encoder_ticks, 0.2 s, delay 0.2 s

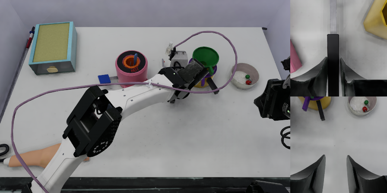R joints -8 47 51 -41 -11 -8, 248 -318 223, 82 7 -57, 9 -100 0, 32. L joints -53 139 116 -36 -33 -42, 401 -94 43, 70 -1 -71, -2 -100 0, 18. Camera -35 16 727, 51 -1 -86, -1 -100 1
1951,2580,2626,1580,1926,1956,32,1441,3635,3373,1635,1668,1571,18

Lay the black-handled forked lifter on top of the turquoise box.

1951,2580,2626,1580,1926,1956,34,1441,3626,3374,1635,1670,1571,0
